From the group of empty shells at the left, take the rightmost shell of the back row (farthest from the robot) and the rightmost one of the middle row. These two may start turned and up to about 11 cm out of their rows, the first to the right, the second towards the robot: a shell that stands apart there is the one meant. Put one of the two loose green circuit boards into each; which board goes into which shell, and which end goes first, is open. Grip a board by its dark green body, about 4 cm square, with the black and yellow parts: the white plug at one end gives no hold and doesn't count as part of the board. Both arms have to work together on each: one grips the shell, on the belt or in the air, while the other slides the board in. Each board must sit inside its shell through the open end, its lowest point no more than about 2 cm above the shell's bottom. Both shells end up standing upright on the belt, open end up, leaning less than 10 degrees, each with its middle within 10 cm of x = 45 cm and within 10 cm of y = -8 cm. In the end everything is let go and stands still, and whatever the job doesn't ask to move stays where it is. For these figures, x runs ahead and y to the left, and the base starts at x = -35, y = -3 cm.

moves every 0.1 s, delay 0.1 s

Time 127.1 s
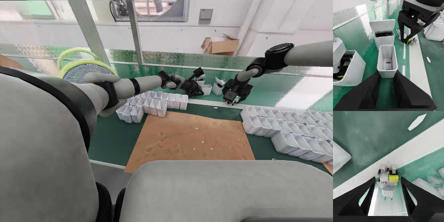C546 R585591359512599511428501569061e600505275 L551591376589545507507500400030e454543306

R504500502
R503500502502501499460
R502500502501501499460
R502498502501501500460
R501498501501500500460
R500499501501500500460
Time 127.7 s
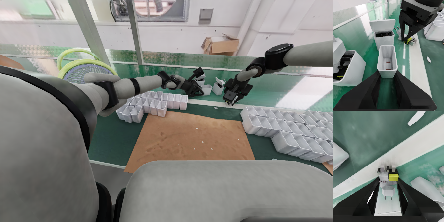C546 R586591360513598512428500570041e600505275 L551591376589545507507500400030e454543306

R501498501501501500460
R501498501
hold
hold
hold
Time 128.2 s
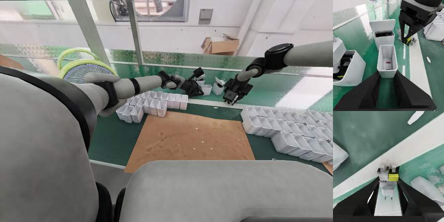C546 R586591360513598513429500570041e600505275 L551591376589545507507500400030e454543306

R502481500501499500490 L500484498
R502462501503497499490 L501469496
R504450505508493498490 L498460495
R506446511512490496490 L494457497500500500490
R504452514514489495490 L487465497493501501490
